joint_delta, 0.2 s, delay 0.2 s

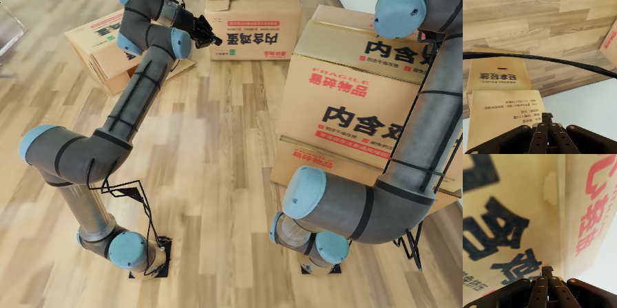R joints 66 -97 54 -66 -135 106, 335 -562 713, -8 -74 -67, 69 -52 50, 0. L joints 66 -73 57 -111 -131 -299, 619 23 592, 15 -79 -59, 96 -3 28, 0. Camera -182 -19 1060, 56 1 -83, -2 -100 -2

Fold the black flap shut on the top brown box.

R499490530479501499499 L500500500500500500501
